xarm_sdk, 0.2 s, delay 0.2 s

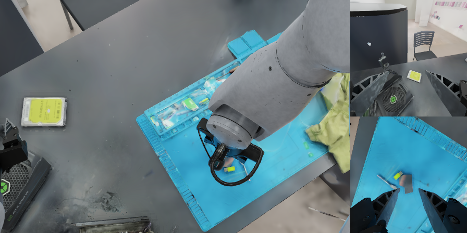R 280 -191 30, 0 -1 -100, 87 50 -1, 40. L 458 193 274, 80 -13 -58, -15 -99 2, 83. Camera 137 16 958, 27 -15 -95, -49 -87 0
right.set_servo_cartesian([280.3, -191.4, 30.3, -179.7, 0.6, 119.7])
right.set_gripper_position(414)
left.set_servo_cartesian([457.9, 193.2, 273.7, 177.8, -54.6, -6.6])
left.set_gripper_position(850)

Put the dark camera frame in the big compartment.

right.set_servo_cartesian([267.6, -188.1, 31.9, -180.0, 0.1, 121.7])
right.set_gripper_position(425)
left.set_gripper_position(844)
